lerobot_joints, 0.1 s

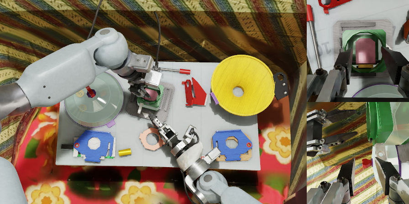R joints -58 56 -33 81 118 6 -37, 408 25 95, 71 70 -1, -1 0 -100, 30. L joints -6 -58 61 -77 -18 25 59, 486 30 115, -7 -36 -93, -98 20 0, 40. Camera 117 -5 1316, 27 2 -96, 7 -100 0
{"right_j1.pos": -58.0, "right_j2.pos": 56.2, "right_j3.pos": -32.6, "right_j4.pos": 80.5, "right_j5.pos": 118.4, "right_j6.pos": 6.0, "right_j7.pos": -36.9, "right_grip.pos": 29, "left_j1.pos": -6.5, "left_j2.pos": -58.0, "left_j3.pos": 61.0, "left_j4.pos": -77.2, "left_j5.pos": -17.8, "left_j6.pos": 25.3, "left_j7.pos": 59.3, "left_grip.pos": 40}

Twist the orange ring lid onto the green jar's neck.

{"right_j1.pos": -58.0, "right_j2.pos": 56.2, "right_j3.pos": -32.6, "right_j4.pos": 80.5, "right_j5.pos": 118.4, "right_j6.pos": 6.0, "right_j7.pos": -36.9, "right_grip.pos": 30, "left_j1.pos": -0.4, "left_j2.pos": -58.3, "left_j3.pos": 51.6, "left_j4.pos": -77.1, "left_j5.pos": -9.7, "left_j6.pos": 26.6, "left_j7.pos": 64.3, "left_grip.pos": 40}
